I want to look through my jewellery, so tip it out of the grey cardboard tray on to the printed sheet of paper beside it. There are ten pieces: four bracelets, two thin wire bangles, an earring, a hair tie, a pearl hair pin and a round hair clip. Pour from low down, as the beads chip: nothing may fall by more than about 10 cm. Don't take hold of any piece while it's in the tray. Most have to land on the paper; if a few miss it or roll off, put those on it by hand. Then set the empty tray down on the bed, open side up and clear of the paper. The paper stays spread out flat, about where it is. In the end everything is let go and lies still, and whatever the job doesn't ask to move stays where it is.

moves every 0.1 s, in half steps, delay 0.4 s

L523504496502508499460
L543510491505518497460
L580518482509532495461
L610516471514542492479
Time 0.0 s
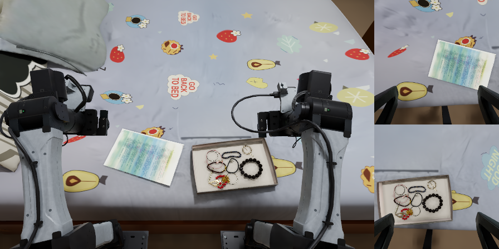C556 R566640346499588548600499503098 L429639345499587549600501500098

L636522463516552488491
L643530459516554488500
L644542457514552488500
L643548455511550487500
L637552453508548486500
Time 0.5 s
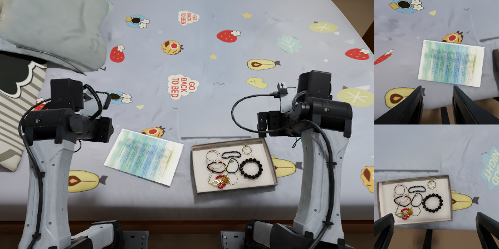C556 R566640346499588548600499503098 L442643343509585551599500483038

L633554454509546488500
L630558453507546489500
L626560455508546491500
L623564457508546491500
L621568458509548492500
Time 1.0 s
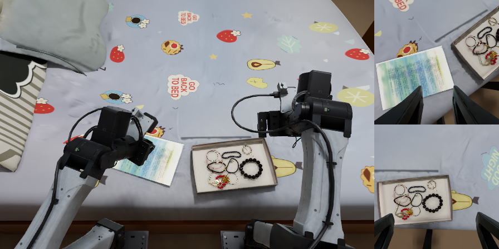C556 R566640346499588548600499503098 L474653336537578551583498444038

L618576460509552495500
L618578460509556495500
L613578460510562497500
L609578460511564496500
L590568464511562496500
